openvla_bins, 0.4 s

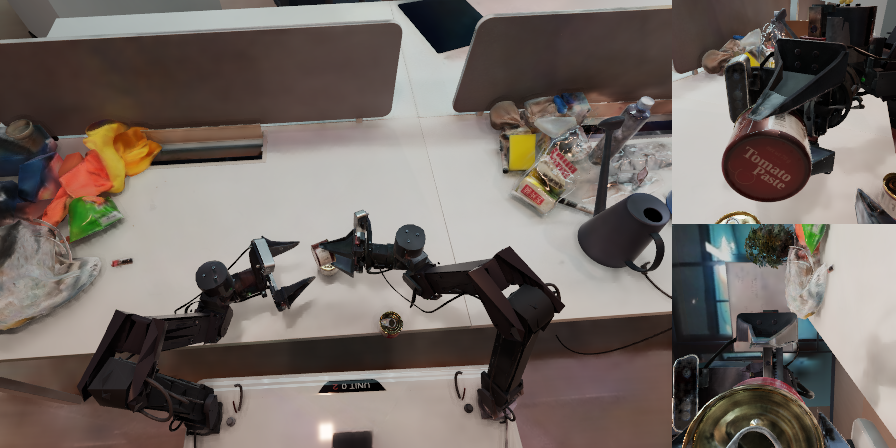R -23 64 844, -100 -6 7, 3 54 84, 52. L -74 82 832, 91 -35 21, 41 76 -50, 88. Camera 911, -2 -52 -85

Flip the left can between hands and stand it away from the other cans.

128 128 129 128 128 128 108 144 121 131 128 128 128 255
